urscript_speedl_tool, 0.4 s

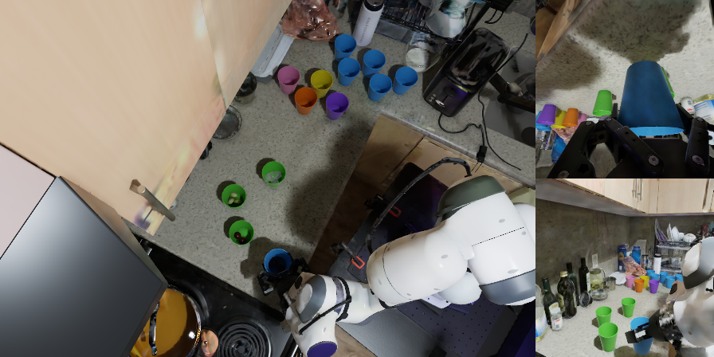R 29 1262 124, -26 73 63, -93 -1 -38, 77. Camera 1424, 0 96 28, 100 0 0

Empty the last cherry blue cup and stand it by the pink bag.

speedl(in_tool([0.000, 0.000, 0.000, 0.01, 0.00, 0.00]), a=5)
rq_move(147)
